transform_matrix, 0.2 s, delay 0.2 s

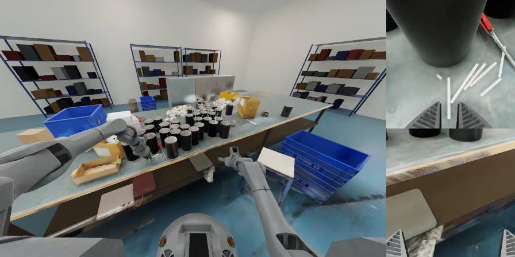R 512 -243 -3, 77 -3 -64, -3 -100 1, 118. L 494 368 24, 38 -2 -92, -4 -100 0, 20. Base. Camera -114 23 640, 86 0 -50, 0 -100 0
right matrix: 0.638 -0.030 0.769 0.512 -0.008 -0.999 -0.032 -0.243 0.770 0.014 -0.638 -0.003; gripper: 0.118
left matrix: 0.922 -0.042 0.384 0.494 -0.039 -0.999 -0.015 0.368 0.384 -0.001 -0.923 0.024; gripper: 0.020
base: 0.000 0.000 0.000

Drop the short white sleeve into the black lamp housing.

right matrix: 0.638 -0.030 0.770 0.512 -0.008 -0.999 -0.032 -0.243 0.770 0.014 -0.638 -0.003
left matrix: 0.922 -0.042 0.384 0.496 -0.039 -0.999 -0.015 0.368 0.384 -0.001 -0.923 0.018
